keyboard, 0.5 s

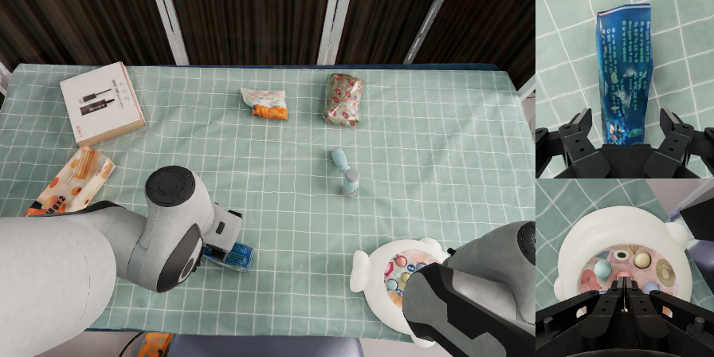R 335 778 110, 0 100 0, -63 0 -77, 1. L -133 819 205, 0 100 0, -34 0 -94, 75. Camera 865, 0 91 40, 100 0 0

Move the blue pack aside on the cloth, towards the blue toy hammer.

R> a1 f13 x1 L> f14
